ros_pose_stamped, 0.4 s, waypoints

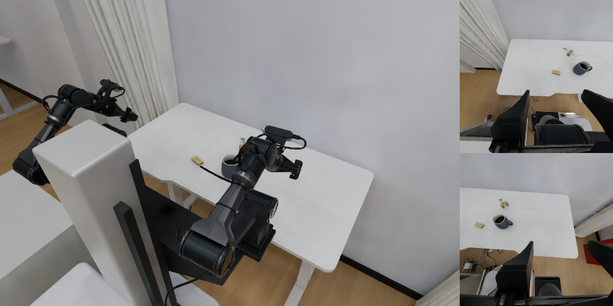R 131 -301 356, 68 3 -74, 6 -100 1, 100. L 80 314 360, 73 2 -68, 2 -100 -1, 100. Camera -494 -531 943, 65 42 -64, 54 -84 0
right_pose: {position: {x: 0.1315, y: -0.3013, z: 0.3556}, orientation: {x: -0.931, y: -0.031, z: -0.363, w: 0.004}}
right_gripper: {position: 0.0998}
left_pose: {position: {x: 0.0803, y: 0.3137, z: 0.3598}, orientation: {x: -0.917, y: -0.007, z: -0.399, w: 0.007}}
left_gripper: {position: 0.0998}

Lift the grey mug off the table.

right_pose: {position: {x: 0.2002, y: -0.2280, z: 0.3141}, orientation: {x: -0.925, y: -0.259, z: -0.268, w: 0.073}}
